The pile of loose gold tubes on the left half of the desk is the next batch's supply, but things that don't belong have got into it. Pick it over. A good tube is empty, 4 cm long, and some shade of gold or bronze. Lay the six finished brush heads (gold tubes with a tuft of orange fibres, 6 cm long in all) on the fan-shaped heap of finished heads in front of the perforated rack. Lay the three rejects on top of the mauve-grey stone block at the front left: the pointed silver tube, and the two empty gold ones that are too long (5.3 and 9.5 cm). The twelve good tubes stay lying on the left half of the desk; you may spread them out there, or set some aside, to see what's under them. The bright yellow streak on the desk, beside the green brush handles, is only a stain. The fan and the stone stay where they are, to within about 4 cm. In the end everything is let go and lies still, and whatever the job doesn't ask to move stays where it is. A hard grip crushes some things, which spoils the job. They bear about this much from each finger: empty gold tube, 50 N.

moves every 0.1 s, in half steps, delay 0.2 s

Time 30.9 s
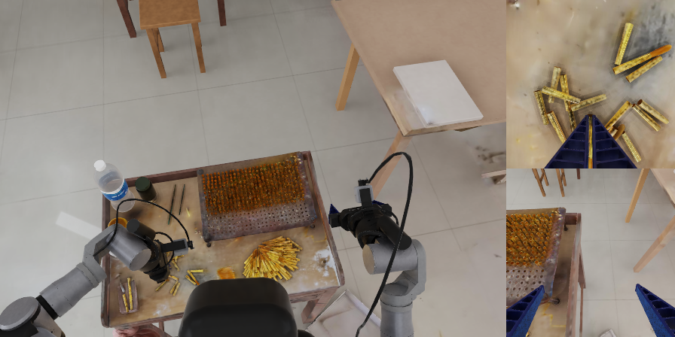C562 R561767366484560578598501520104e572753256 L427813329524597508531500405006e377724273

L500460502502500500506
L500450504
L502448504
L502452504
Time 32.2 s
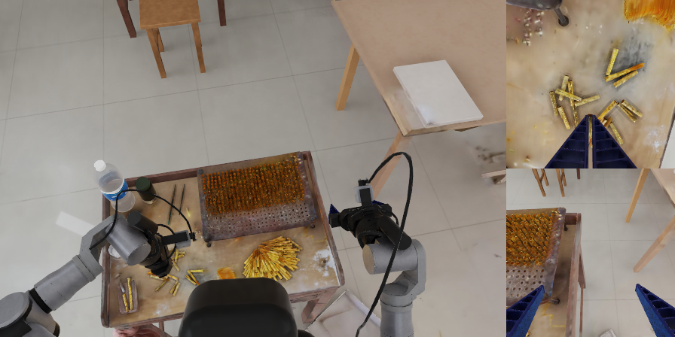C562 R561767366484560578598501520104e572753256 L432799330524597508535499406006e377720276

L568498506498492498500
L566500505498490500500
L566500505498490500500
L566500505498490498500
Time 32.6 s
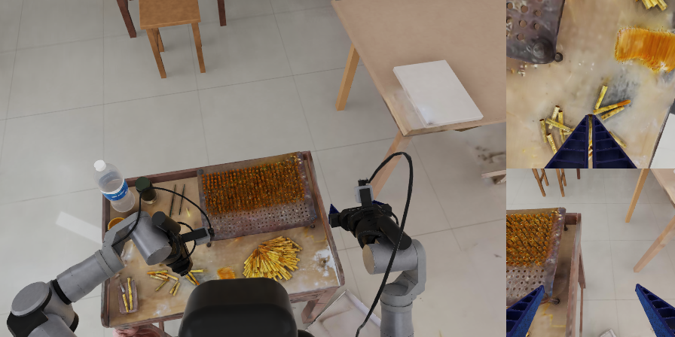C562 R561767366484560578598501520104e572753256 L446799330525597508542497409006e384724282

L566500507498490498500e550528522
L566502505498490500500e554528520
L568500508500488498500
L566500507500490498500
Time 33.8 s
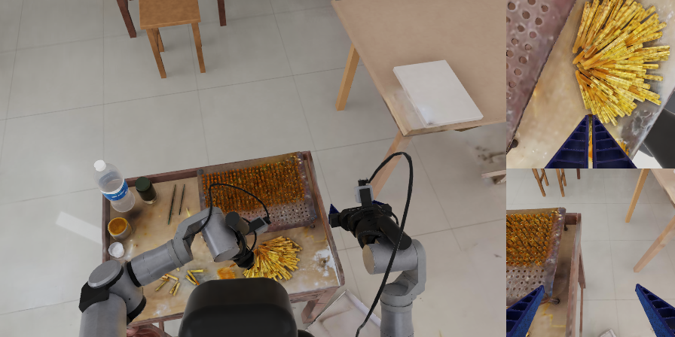C562 R561767366484560578598501520104e572753256 L491800334526596511563492423006e419733295

L564512507498490498500
L560516507498490498500
L554518506498490500500
L542520505500492500500
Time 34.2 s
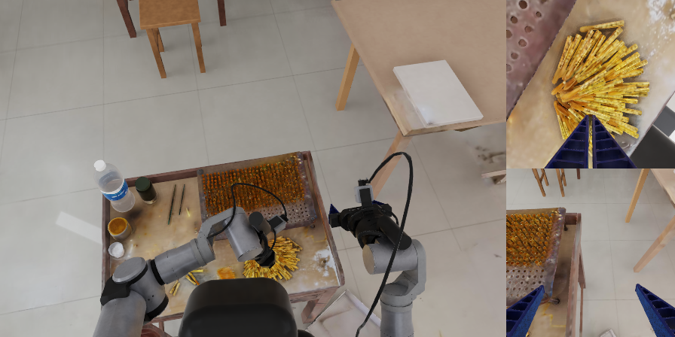C562 R561767366484560578598501520104e572753256 L504802335526596511569489428006e431733296

L530524503500494500500
L514524504e517486508
L508518503e507484511
L497510506502500502514
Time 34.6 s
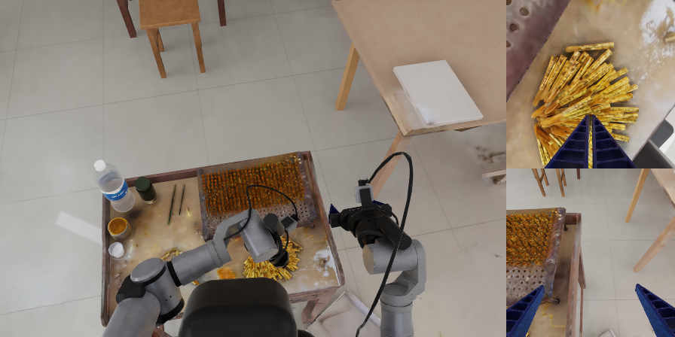C562 R561767366484560578598501520104e572753256 L511806335526596511571488431006e439733296

L498504502500500500506
L500498500
L500496500
L496482498e486478517
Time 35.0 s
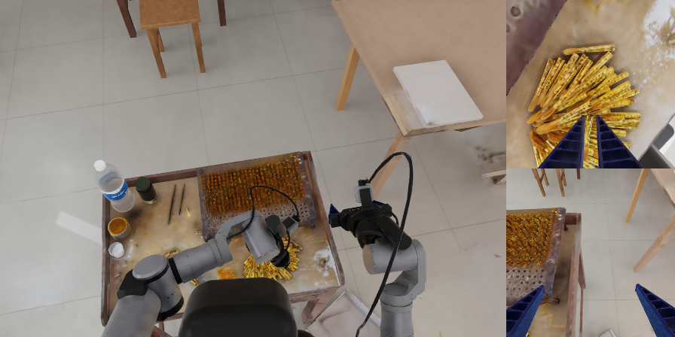C562 R561767366484560578598501520104e572753256 L511808336526596511572489431014e439731297

L490468497e480472520
L488460501504502502511
L491460495500500500511
L496474498500500500506
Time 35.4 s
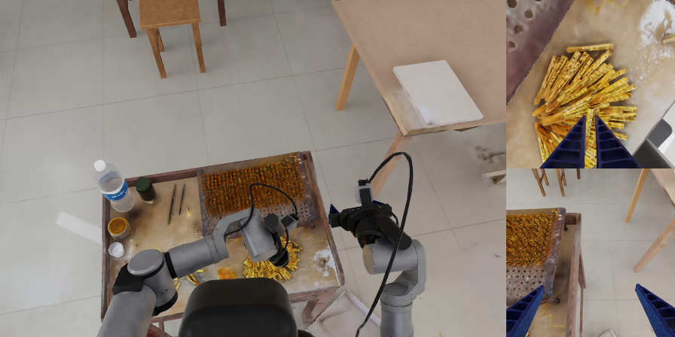C562 R561767366484560578598501520104e572753256 L509803335525596512572489431016e436728300

L500490502
hold
hold
hold
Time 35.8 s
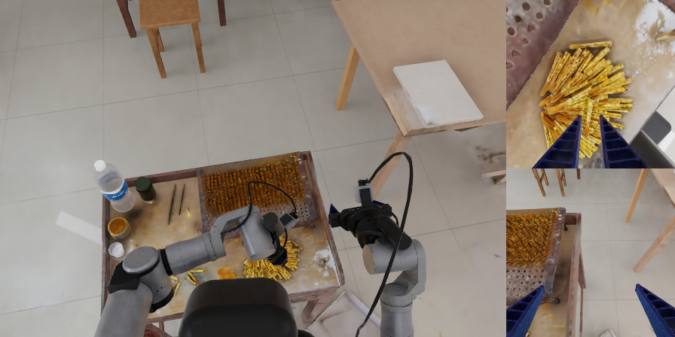C562 R561767366484560578598501520104e572753256 L509800335525596511572489431022e434726301

hold
L478494498500504500489
L456488495502510500489
L438490493502512502494
L437494489500514500500
L433496490500514500500
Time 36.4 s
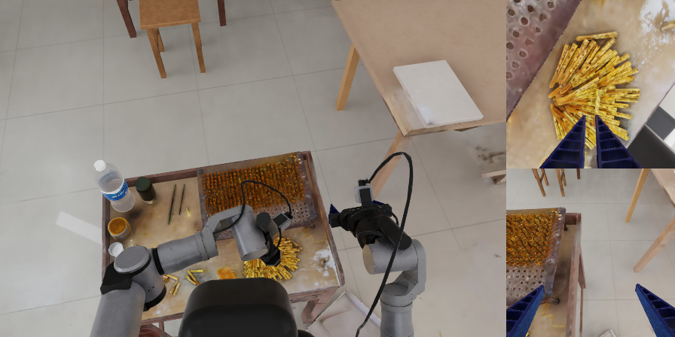C562 R561767366484560578598501520104e572753256 L501798334525596511568491427012e427726301

L433496490502514502500
L435496491502514502500
L435498491500512500500
L435498491500512500500
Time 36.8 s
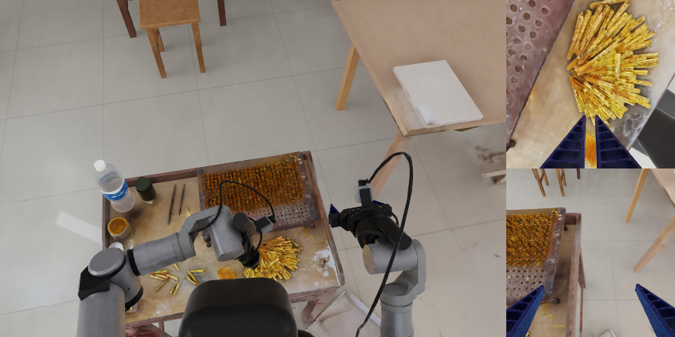C562 R561767366484560578598501520104e572753256 L489797333525596510561492421012e415725300

L435498491502514500500
L437498491502514500500
L435498491500512502500
L434498493500512502500
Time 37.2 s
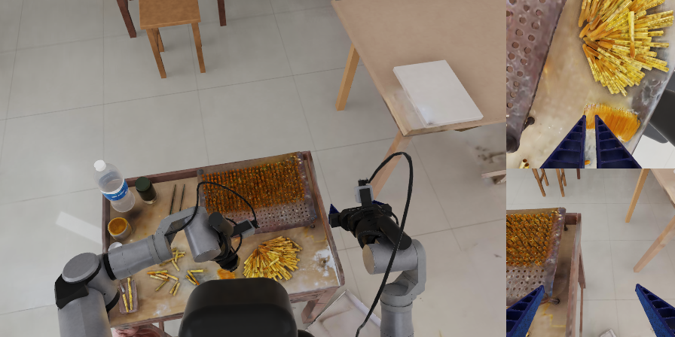C562 R561767366484560578598501520104e572753256 L475796331525597508553494415012e403724296

L432500492502514500500e451500468
L434500493502512500500e452500464
L433500490500512502500
L435500491502512502500
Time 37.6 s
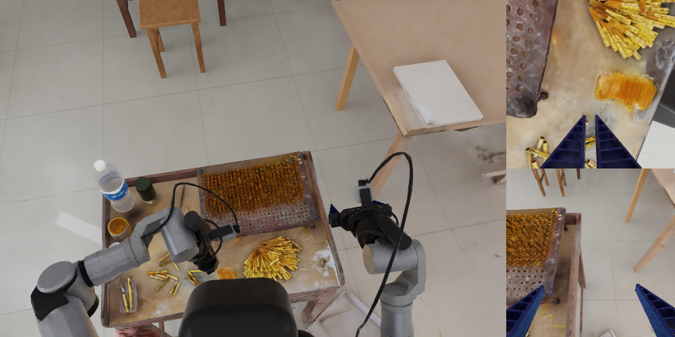C562 R561767366484560578598501520104e572753256 L461796330524597507544495410012e392721291

L434500493502512500500
L435502491500512500500
L432502494502512502500
L432502492502512502500
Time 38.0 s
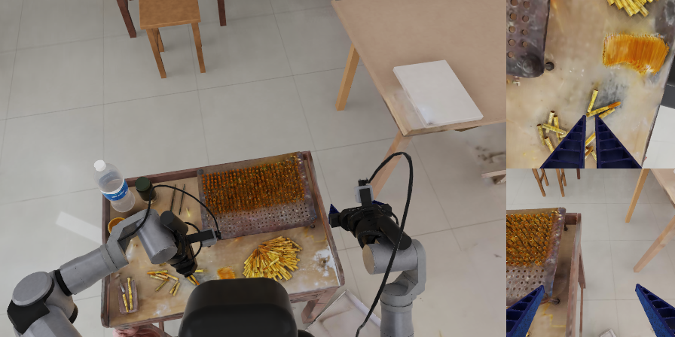C562 R561767366484560578598501520104e572753256 L447796328524597505535497406012e383718285

L433502490502512500500
L433504490500512500500
L436504493500512502500e476492467
L460502497e486500478
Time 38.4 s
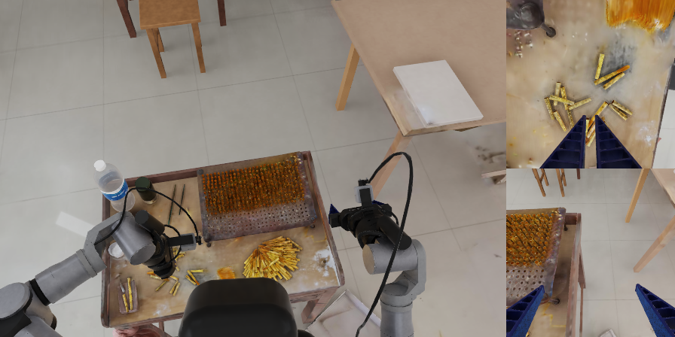C562 R561767366484560578598501520104e572753256 L432796327523597504525498403012e376714278

L466504496500504500500
L462506496502508500500
L460508495
L472506495500504500500
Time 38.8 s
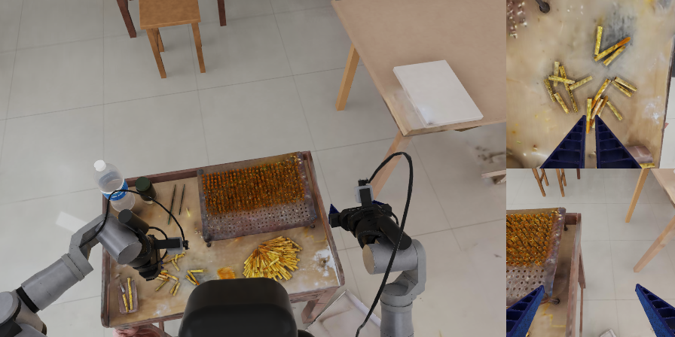C562 R561767366484560578598501520104e572753256 L422797326522597504518500402012e372712273

L478508498
L482510500500502500500
L486510498500504500500
L488508499
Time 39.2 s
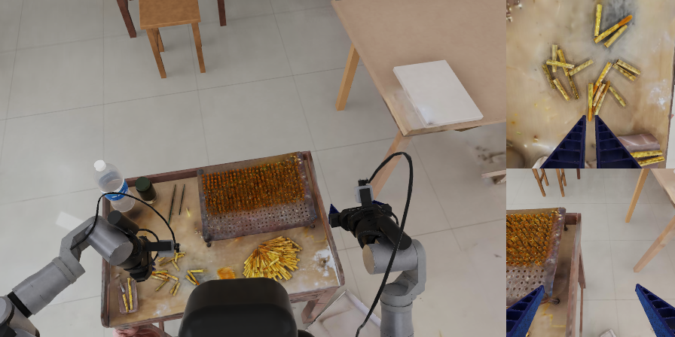C562 R561767366484560578598501520104e572753256 L418798325522597503515500401012e370711271

L488508497
L486508496500502502500
L488510497
L490508497
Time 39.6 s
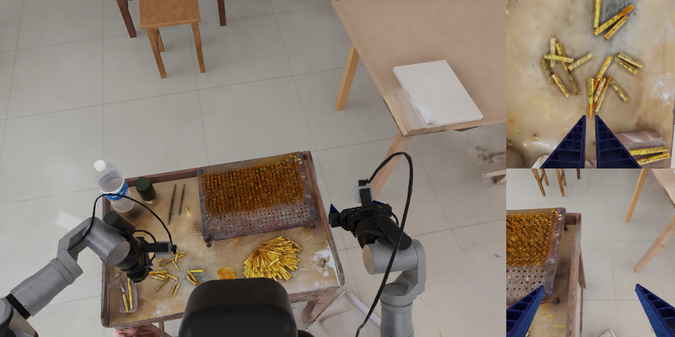C562 R561767366484560578598501520104e572753256 L416799325522597503513500401012e370711270

L494504497
L496502498
L496502498
L498502498
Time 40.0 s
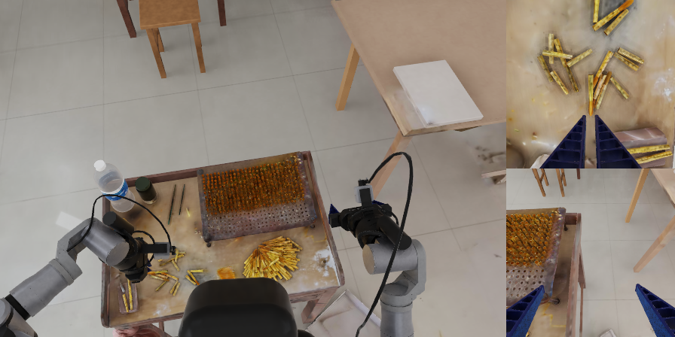C562 R561767366484560578598501520104e572753256 L415800325522598503513500401012e370712270

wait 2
L500518500500502500500
L502534500
L504538498
L506536499500502500500
L506532501
L506528499
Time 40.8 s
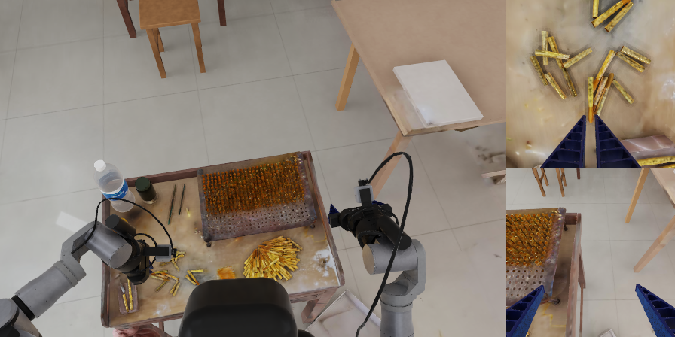C562 R561767366484560578598501520104e572753256 L415807325521598503511501401012e371715271

L504518500
L504514500
L502508500500502500493
L500504500500502500493
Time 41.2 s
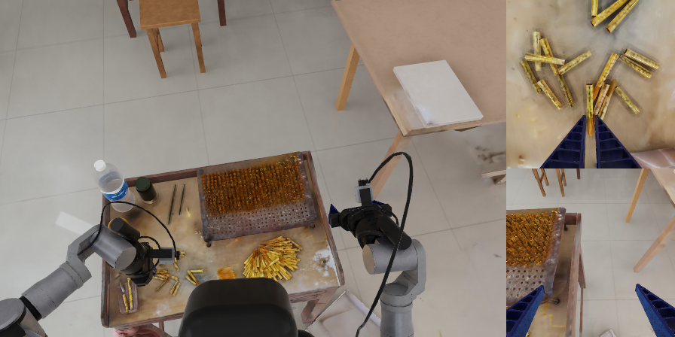C562 R561767366484560578598501520104e572753256 L416811325521598503511500401012e373718271

L500500500
hold
L500490500
L502480500e495480506
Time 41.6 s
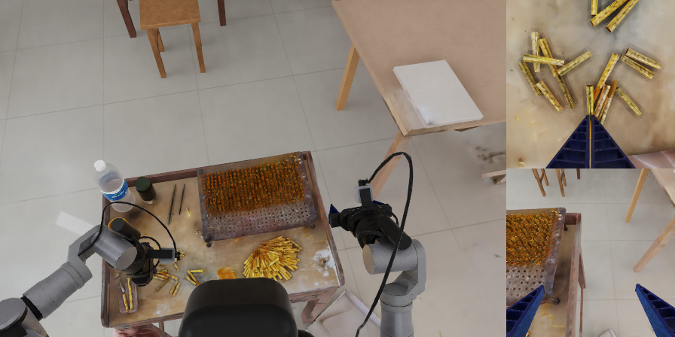C562 R561767366484560578598501520104e572753256 L416812325521598503510501401004e373718271

L500464500e491472505
L502456502
L502454502
L503454506
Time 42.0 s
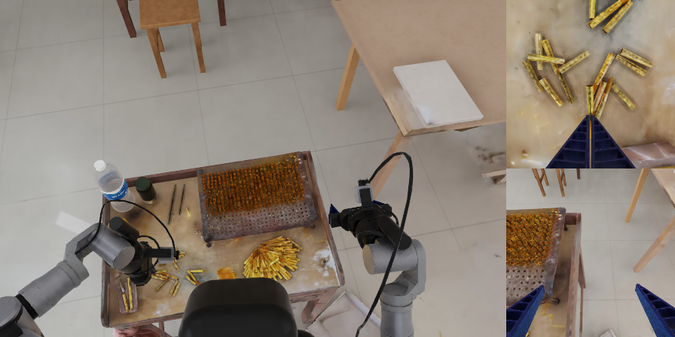C562 R561767366484560578598501520104e572753256 L416806324521598502510500401004e371714271

L501472506
L502490504
hold
hold
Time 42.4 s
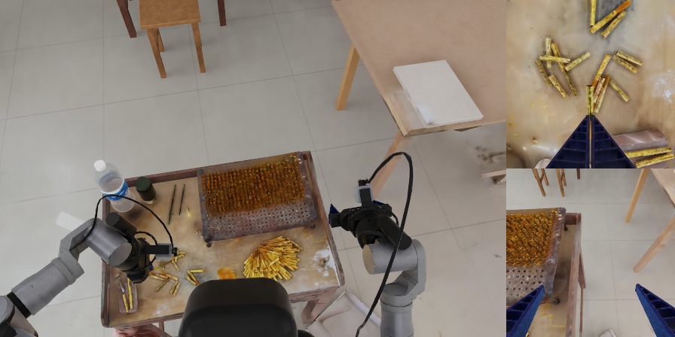C562 R561767366484560578598501520104e572753256 L416801325521598502510500400004e371711272

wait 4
L522492502500494500500
L544488503498490500500
L564490503498492498500
L570496502500490498500
L574498500500490498500
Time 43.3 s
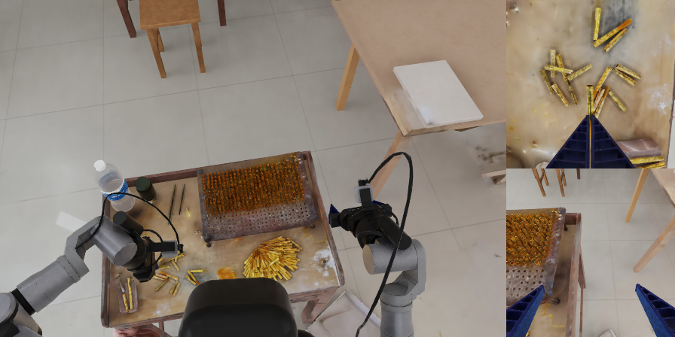C562 R561767366484560578598501520104e572753256 L423799326522598503517499401004e373713274

L572498500498490498500
L572500502498490498500
L572500502500490500500
L572500500500490500500
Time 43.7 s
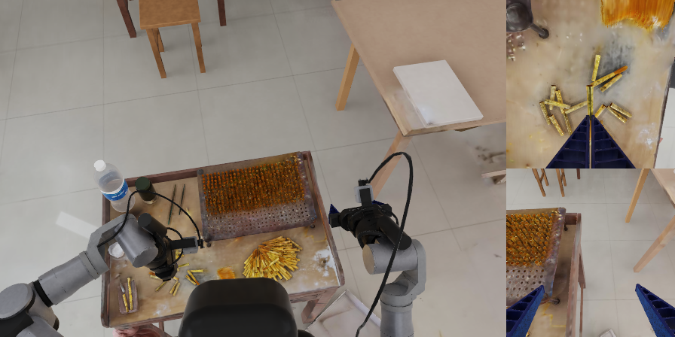C562 R561767366484560578598501520104e572753256 L437798326523597504525499403004e378717279

L572500500500490498500e543536525
L570502502498490498500e546536521
L572502502498488498500
L570502506500488500500
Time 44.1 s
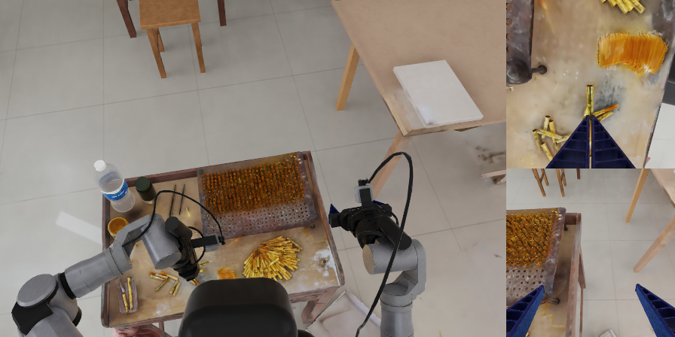C562 R561767366484560578598501520104e572753256 L452798326523597506533498406004e386722285

L570502502500490498500
L570504502498488498500
L568504502498488500500
L570504502500490500500
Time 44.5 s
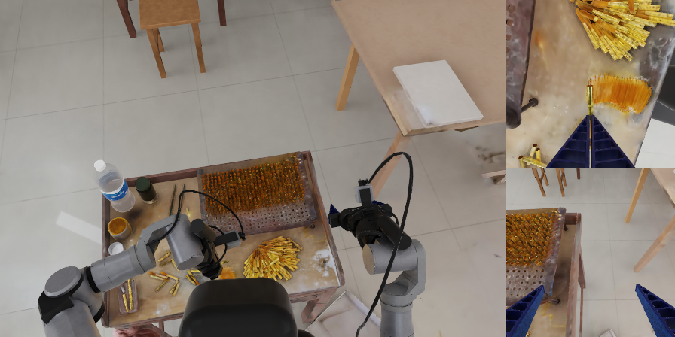C562 R561767366484560578598501520104e572753256 L467798327524597508542497409004e397727291

L570506504500488500500
L568508502498488500500
L568508502498488500500e564520507
L568510504500488500500e566520503
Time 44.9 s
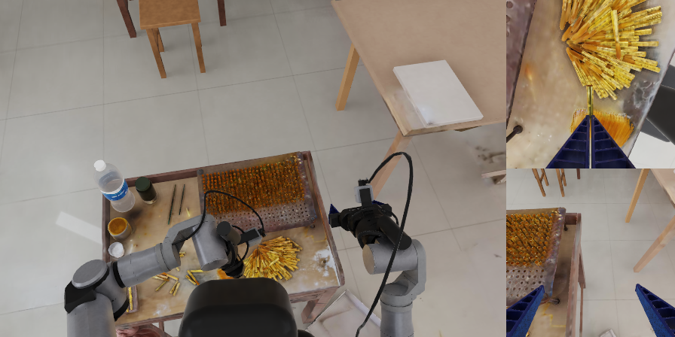C562 R561767366484560578598501520104e572753256 L484799328524597509551495414004e411731295

L570510504498488498500
L564514503498488498500
L560518503500488498500
L546522501500492500500
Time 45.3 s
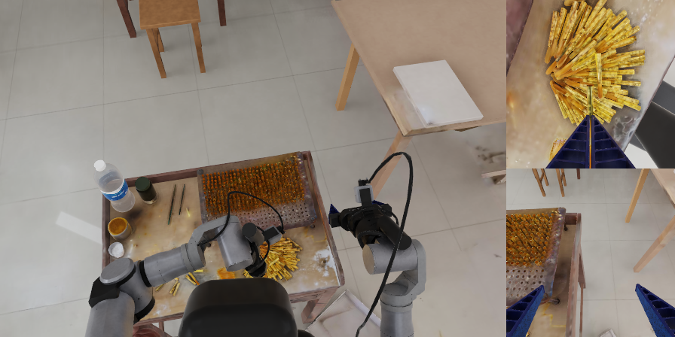C562 R561767366484560578598501520104e572753256 L496801328524596510558494419004e423733296

L536524502500494500500
L520524502
L510522499e509490507
L502514500500500502506e501486510
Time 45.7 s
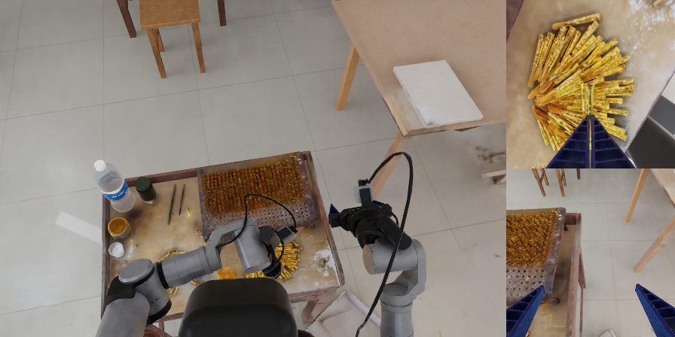C562 R561767366484560578598501520104e572753256 L506805329525596512563493422004e431734296

L498506504502502502506
L498500500
L498498498
L496484498
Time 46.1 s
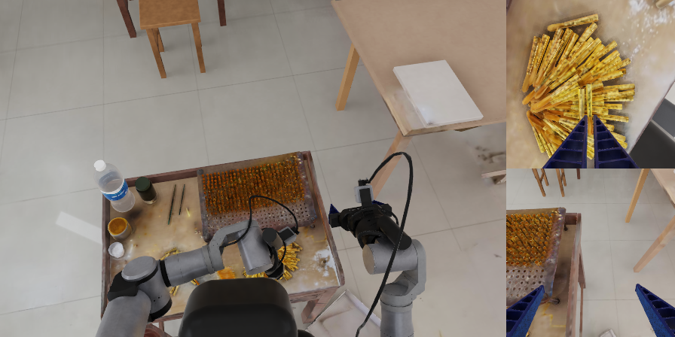C562 R561767366484560578598501520104e572753256 L507807329524596512563494422009e432733297

L491470495e486478517
L492460497500500500514e482472518
L490460497502502500514
L494476497500500500507
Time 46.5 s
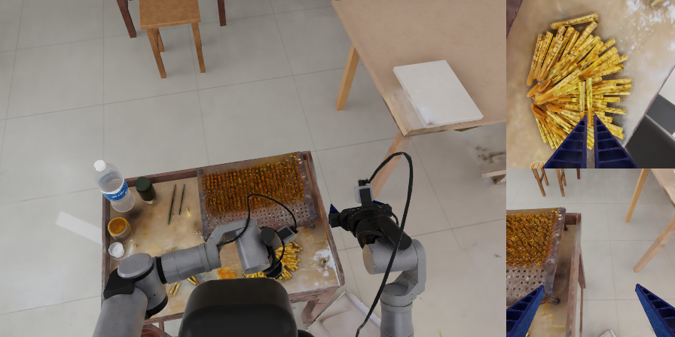C562 R561767366484560578598501520104e572753256 L505802328524596511563493423012e430731298

L500492500
hold
hold
hold
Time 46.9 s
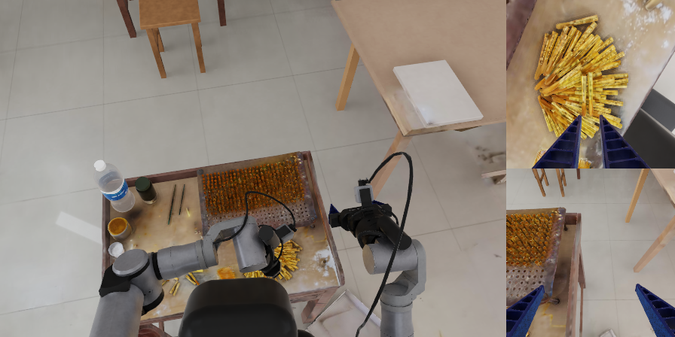C562 R561767366484560578598501520104e572753256 L504798328524596512563494423022e428728300

hold
L478494498500508502492
L454488497502518502492
L438490497502522502495
L432496492500522502500
L430498492502522504500
L432498492502522504500
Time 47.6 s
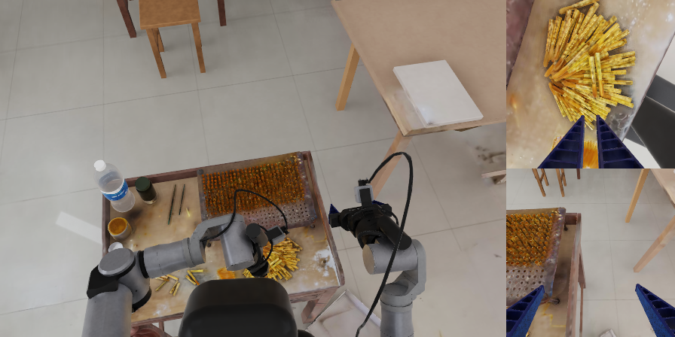C562 R561767366484560578598501520104e572753256 L493796327523597509551495414015e418726300

L433500490500524504500
L430502492500522502500
L432500494500522502500
L432502492500522504500
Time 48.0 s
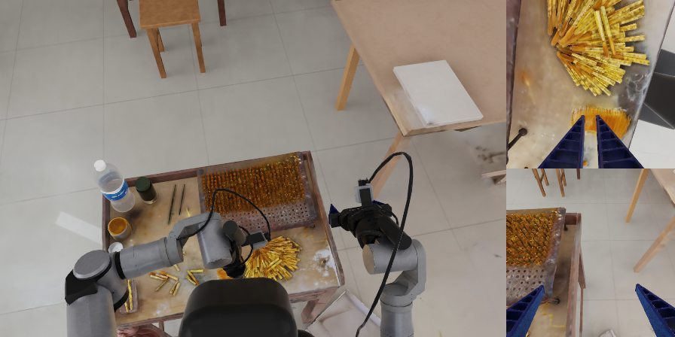C562 R561767366484560578598501520104e572753256 L480796326522597506537497407015e408724298

L434502495502522502500e451498474
L432502492502522502500e451498470
L431502490500522504500
L430502492500522504500
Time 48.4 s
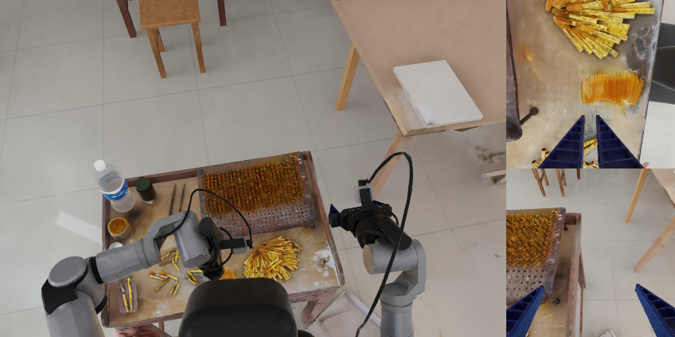C562 R561767366484560578598501520104e572753256 L465796325520598503521499402015e397722294

L432504494502522502500
L430504492502522502500
L430506492500522504500
L434506493500520504500
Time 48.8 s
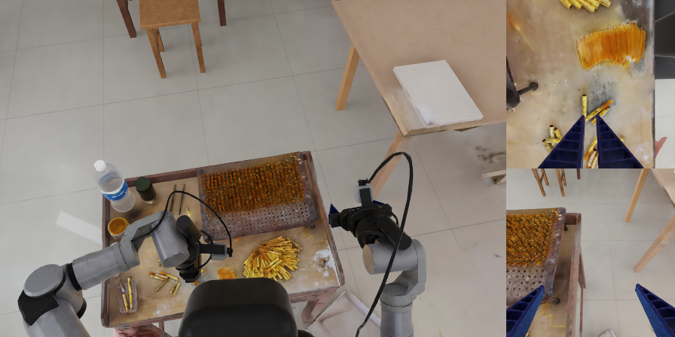C562 R561767366484560578598501520104e572753256 L449796324517598500502500400015e387718288

L462506496500512502500
L468508496500510500500e484502480
L464508494500512500500e482502478
L458508493500510502500
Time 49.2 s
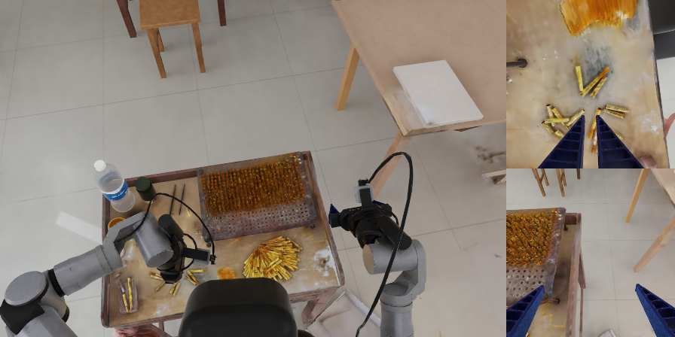C562 R561767366484560578598501520104e572753256 L440797323516599499491500400015e381715284

L472506497500508502500
L480510498500506500500
L484512496500506500500
L484512496500506502500
